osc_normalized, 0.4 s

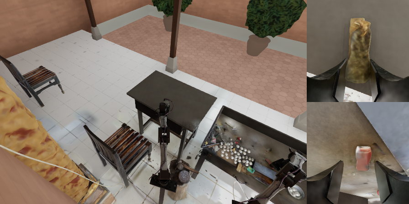R 407 -533 27, 7 4 -100, -59 81 -1, 56. L 692 478 69, 92 -2 -40, -3 -100 0, 36. Camera -433 259 1379, 66 21 -72, 30 -95 0

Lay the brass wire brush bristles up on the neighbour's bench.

[-0.004, 0.005, -0.033, 0.013, 0.015, -0.005, -0.28, -0.006, 0.000, -0.060, 0.000, 0.014, 0.000, 1.00]
